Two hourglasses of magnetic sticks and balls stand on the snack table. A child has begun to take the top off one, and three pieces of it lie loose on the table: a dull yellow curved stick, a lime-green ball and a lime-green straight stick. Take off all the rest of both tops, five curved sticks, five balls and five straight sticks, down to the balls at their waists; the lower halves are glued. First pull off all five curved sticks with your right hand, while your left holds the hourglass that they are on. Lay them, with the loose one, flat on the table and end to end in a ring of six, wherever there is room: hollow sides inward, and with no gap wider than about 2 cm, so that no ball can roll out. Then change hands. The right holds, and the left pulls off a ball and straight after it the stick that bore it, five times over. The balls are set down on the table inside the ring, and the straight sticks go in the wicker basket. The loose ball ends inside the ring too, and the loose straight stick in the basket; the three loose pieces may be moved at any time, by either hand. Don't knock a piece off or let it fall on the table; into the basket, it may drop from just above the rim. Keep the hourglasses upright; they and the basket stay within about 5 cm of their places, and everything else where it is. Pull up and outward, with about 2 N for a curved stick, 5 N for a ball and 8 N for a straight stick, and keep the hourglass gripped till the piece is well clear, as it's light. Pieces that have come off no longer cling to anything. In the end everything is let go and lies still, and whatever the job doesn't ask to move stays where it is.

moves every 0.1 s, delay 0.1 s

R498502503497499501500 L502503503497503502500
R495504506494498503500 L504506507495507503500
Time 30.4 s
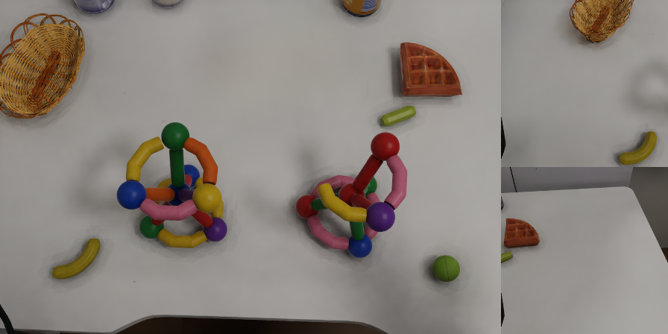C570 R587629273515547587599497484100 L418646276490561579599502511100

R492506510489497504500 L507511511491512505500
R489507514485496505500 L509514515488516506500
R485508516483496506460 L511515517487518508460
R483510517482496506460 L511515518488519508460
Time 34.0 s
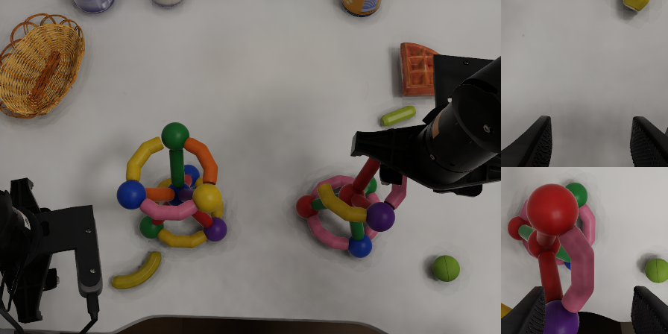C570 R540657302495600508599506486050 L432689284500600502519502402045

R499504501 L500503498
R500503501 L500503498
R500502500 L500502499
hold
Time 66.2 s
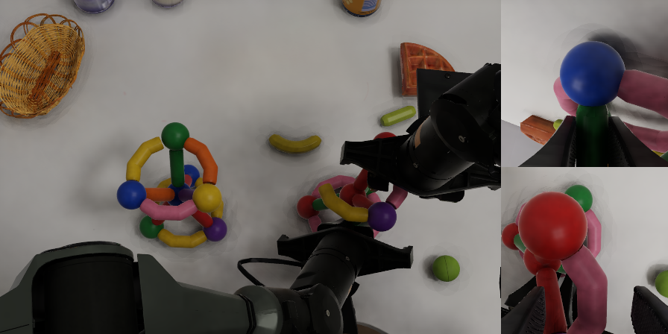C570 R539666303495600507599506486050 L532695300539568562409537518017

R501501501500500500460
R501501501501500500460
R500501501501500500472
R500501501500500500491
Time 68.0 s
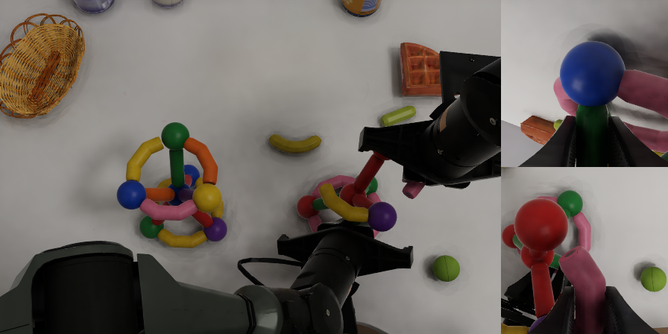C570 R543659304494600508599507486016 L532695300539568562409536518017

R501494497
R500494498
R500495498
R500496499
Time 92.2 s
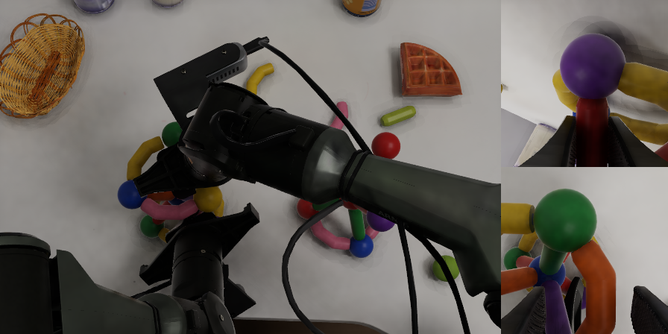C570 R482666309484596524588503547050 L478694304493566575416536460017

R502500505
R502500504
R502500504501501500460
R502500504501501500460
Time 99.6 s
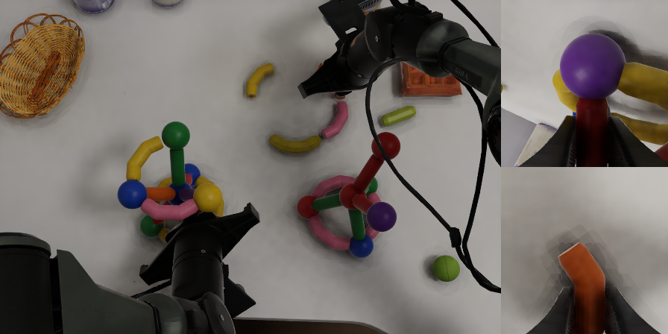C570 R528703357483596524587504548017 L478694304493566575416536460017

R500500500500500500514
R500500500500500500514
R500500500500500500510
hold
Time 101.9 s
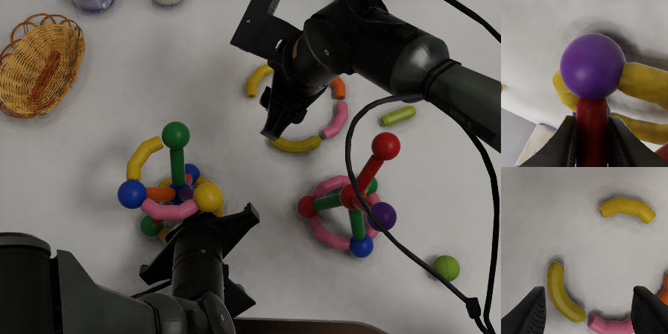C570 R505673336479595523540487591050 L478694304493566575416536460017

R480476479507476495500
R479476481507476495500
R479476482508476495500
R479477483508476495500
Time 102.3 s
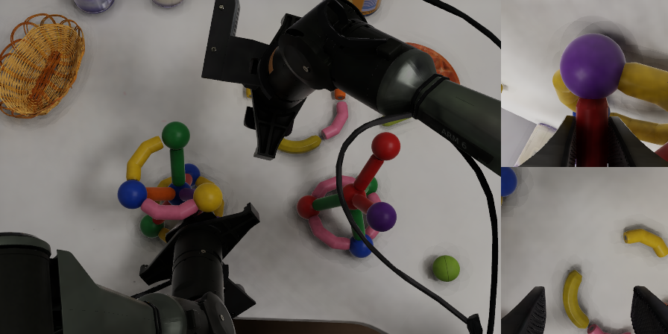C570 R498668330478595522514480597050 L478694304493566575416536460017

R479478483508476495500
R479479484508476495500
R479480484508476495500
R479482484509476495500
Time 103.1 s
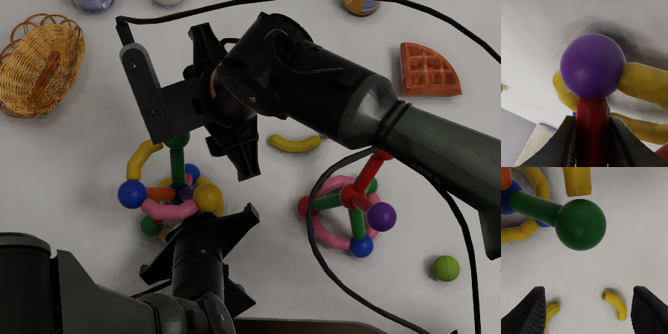C570 R482658320473593525463466586050 L478694304493566575416536460017

R479491482509477492500
R478492481510478492500
R478493481510478492500
R478496481510478492500
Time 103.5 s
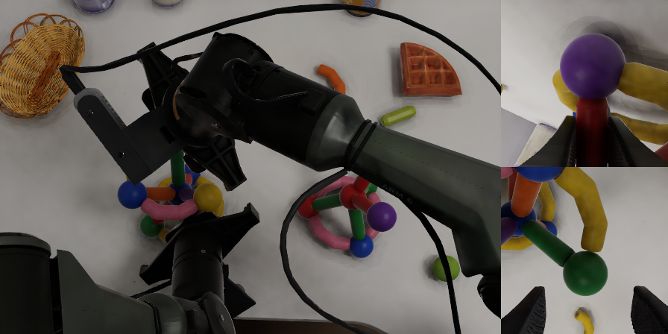C570 R474656315472592526440462571050 L478694304493566575416536460017

R478499482510479492500
R481507488508484494500
R485514495506489495500
R491511500504494497500
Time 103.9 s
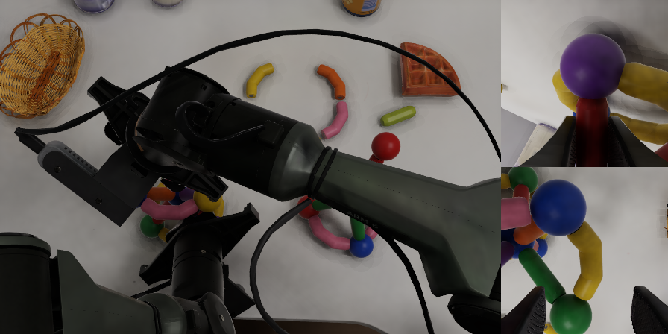C570 R467657310473592528424462553050 L478694304493566575416536460017

R492510504503497499500
R492507504503499501500
R492507504
R494507504
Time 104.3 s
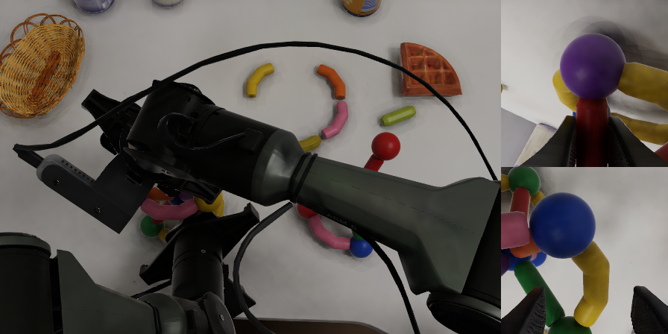C570 R465662310474592528422462550050 L478694304493566575416536460017

R496507503
R497507503
R497507504
R497507504
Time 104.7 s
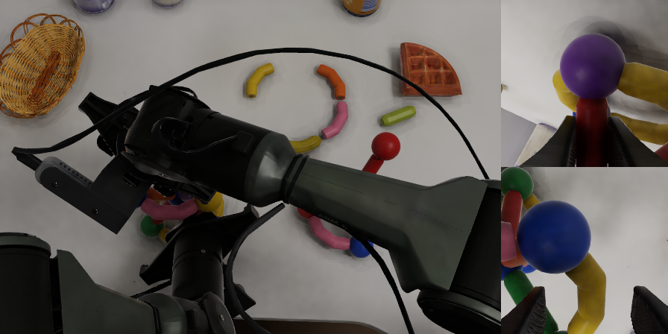C570 R463665311473592529422462549050 L478694304493566575416536460017

R498505504
R499502504
R500499503
R500498503
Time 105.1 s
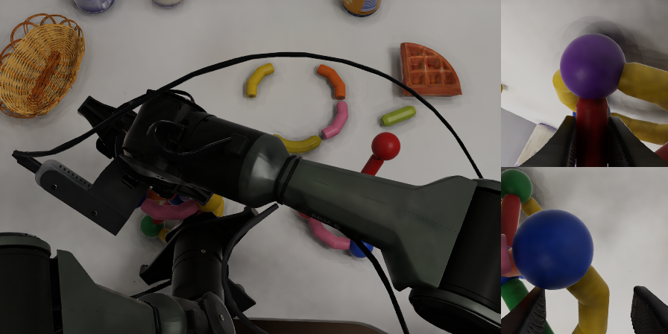C570 R463667311473592528421462549050 L478694304493566575416536460017

R500498502
R500498502
R500499502
R500499502
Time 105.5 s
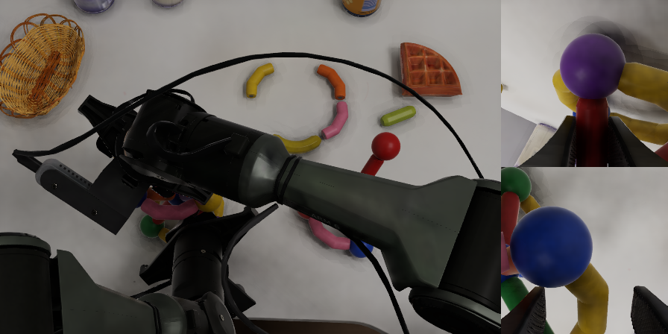C570 R463667311473592529422462549050 L478694304493566575416536460017

hold
hold
hold
R499499500500500500460
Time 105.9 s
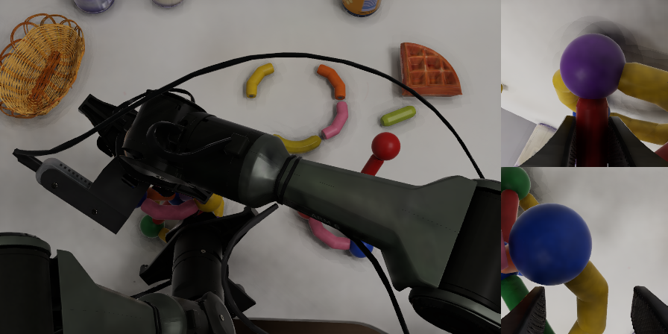C570 R463667312473592530422462549050 L478694304493566575416536460017

R499499500500500500460
R500499500500500500472
R501500500500500500491
R501500500500500500492
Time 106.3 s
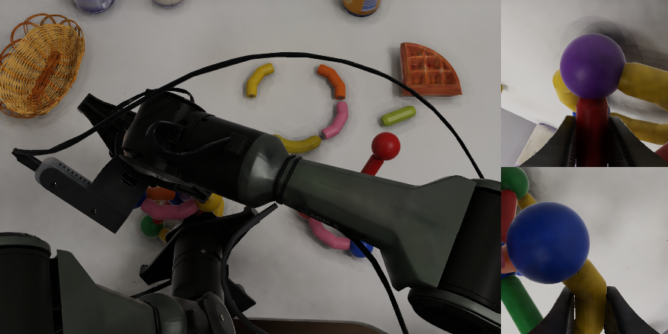C570 R463667312473592530422461549016 L478694304493566575416536460017

R500500499500500500492
R500500499500500500492
R500498500
R499497501
R498495502
R498494502
R496489502
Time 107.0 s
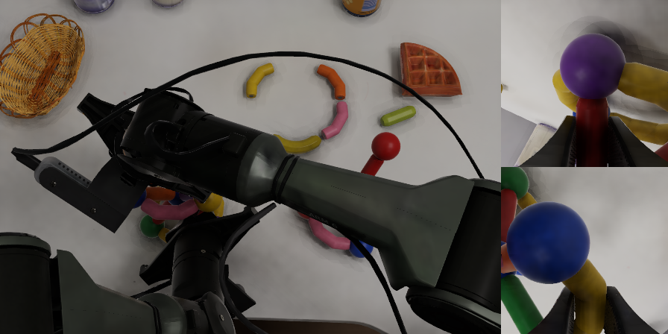C570 R463666312474592530422462549016 L478694304493566575416536460017

R494485503
R494479503
R494474503
R497481500
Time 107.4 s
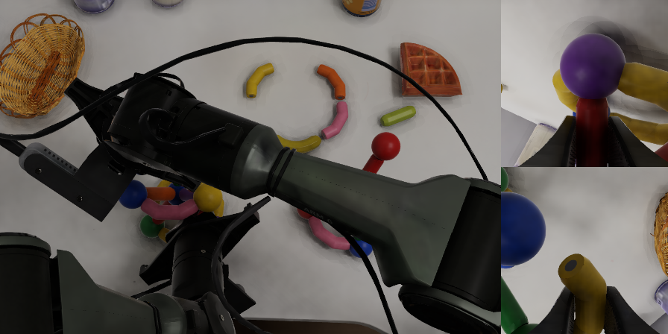C570 R460660314472591532423459549016 L478694304493566575416536460017

R500491498498499498490
R502501496498499498490
R502504496498499498490
R502504496
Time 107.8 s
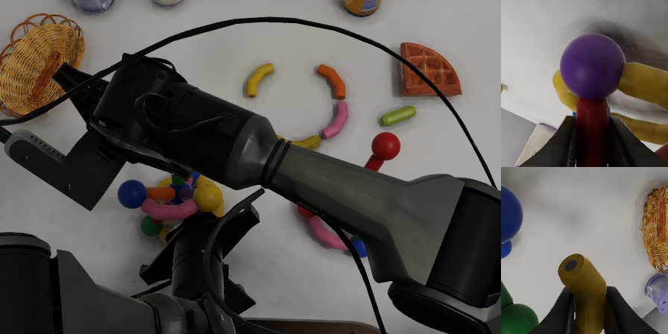C570 R459656315472591532423459548016 L478694304493566575416536460017

R502504496
R501503497
R501503498
R501502499
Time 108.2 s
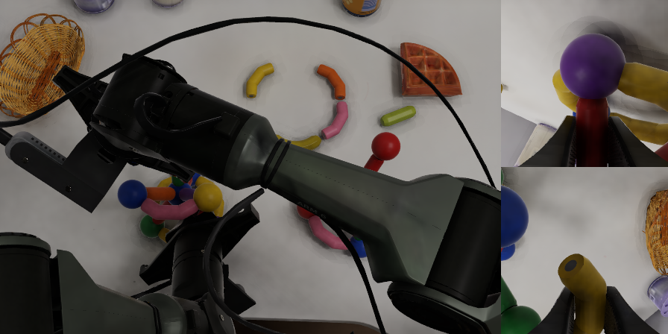C570 R459657314473591531422461548016 L478694304493566575416536460017

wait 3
R502496508501503501490
R504493515501507502490
R509492527502512504490
R513491536502516505490
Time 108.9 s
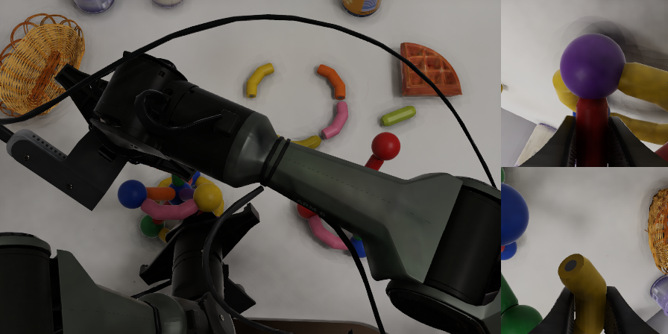C570 R460656316473591531423461551016 L478694304493566575416536460017

R517496542503519504490
R519498543503519503490
R521505541502519502490
R522511538501518501490
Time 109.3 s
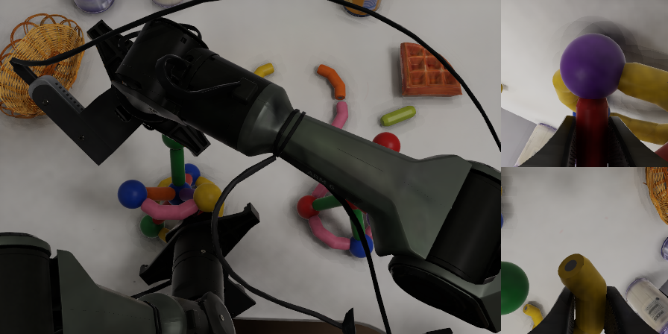C570 R466656327477590536435458564016 L478694304493566575416536460017

R524515535501518500490
R524518533500517500490
R525521531500517499490
R525522530500516499490
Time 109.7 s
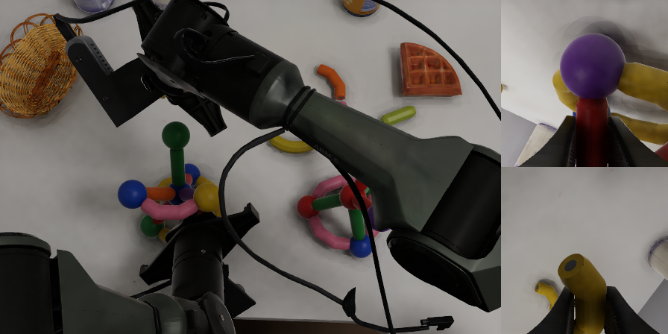C570 R474661337486591538449460576016 L478694304493566575416536460017

R526523528500515499490
R526523528500515499490
R526523527500514499490
R527523527500514499490
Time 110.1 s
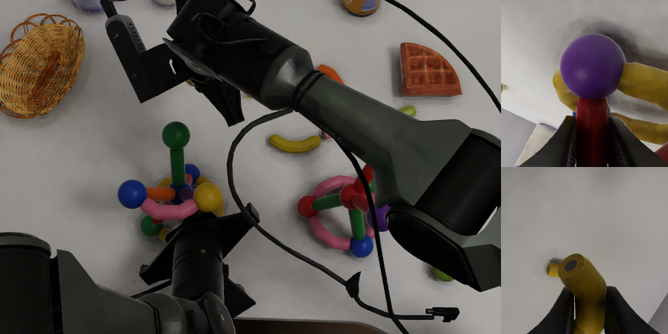C570 R483669344495592538461463585016 L478694304493566575416536460017

R528523527501514499490
R528523527501514500490
R528522527501514500490
R529521526502514500490
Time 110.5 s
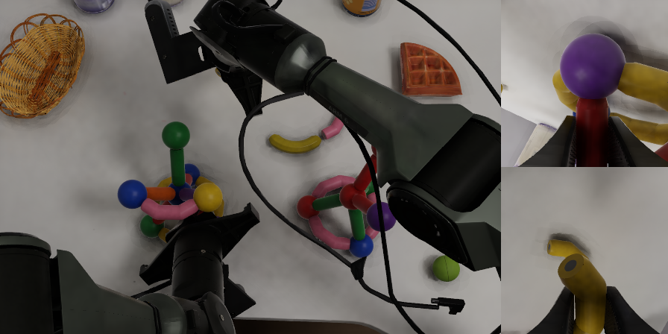C570 R493678351502593536475466590016 L478694304493566575416536460017

R529521526502514500490
R529521527502513501490
R529522527503513501490
R528522527503512501490
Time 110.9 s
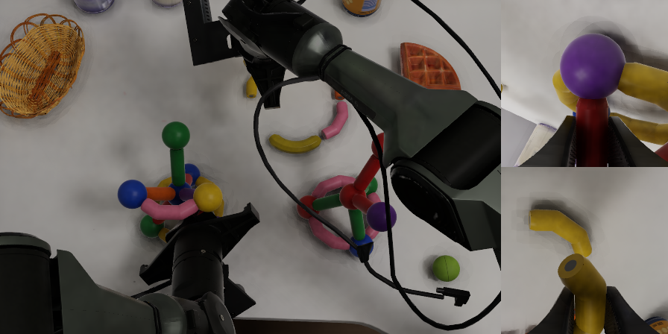C570 R503685358508593535489466593016 L478694304493566575416536460017

R519514520503508501490
R515514517503506501490
R512514516504506501490
R511516516504506501490
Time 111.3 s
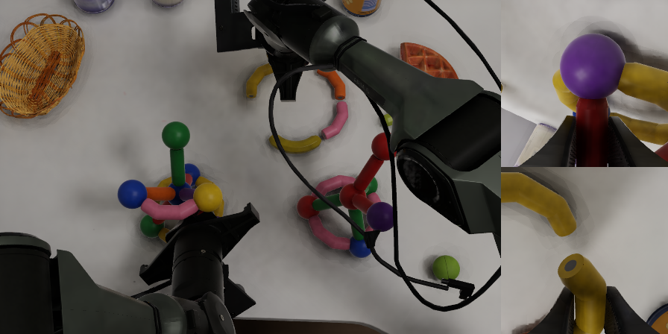C570 R510691363511593535499465594016 L478694304493566575416536460017

R508512512503504501490
R506512509502502501490
R503511507
R501511506
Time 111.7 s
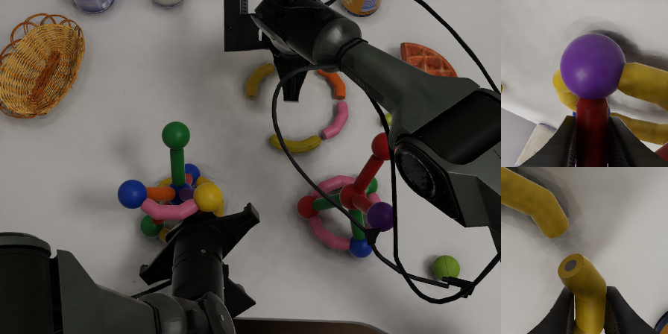C570 R512695365512593535503465593016 L478694304493566575416536460017

R500510505
R501509506
R501508506
R501508506
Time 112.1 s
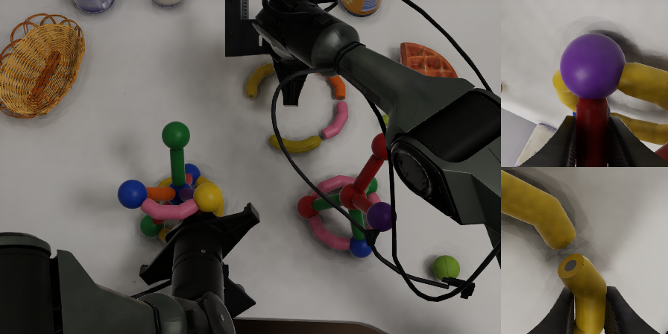C570 R513699365512593535503465594016 L478694304493566575416536460017

R501507505
R501504505
R501502505
R501500505
